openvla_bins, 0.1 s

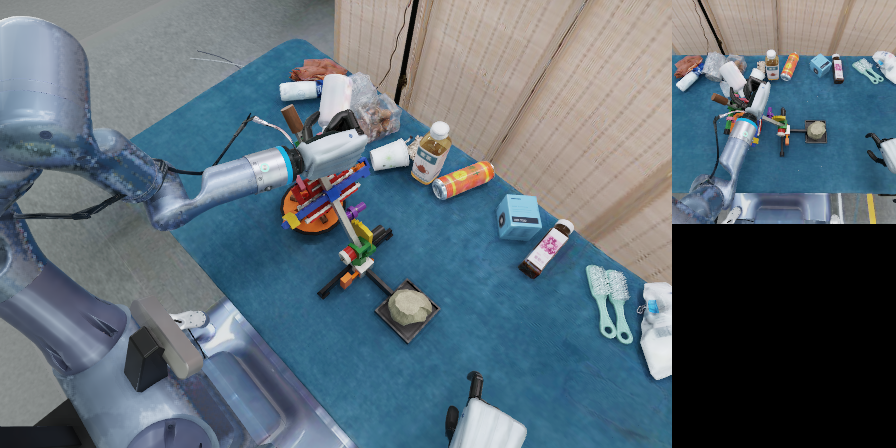R 203 278 622, -6 -23 97, 38 -91 -19, 54, tips -10 90 126, -22 135 145, -24 79 88, -41 80 80, -57 82 66. L -6 -181 670, -5 -71 70, 97 14 21, 49, tips 2 93 127, 19 133 151, 19 78 80, 37 82 73, 54 83 64. Camera 850, 0 -46 -89

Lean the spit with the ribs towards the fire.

128 128 128 128 128 128 163 128 128 128 128 128 128 128 128 128 128 128 128 128 128 128 128 129 130 143 129 127 0 128 128 128 128 128 128 128 128 128 128 128 128 128 128 128
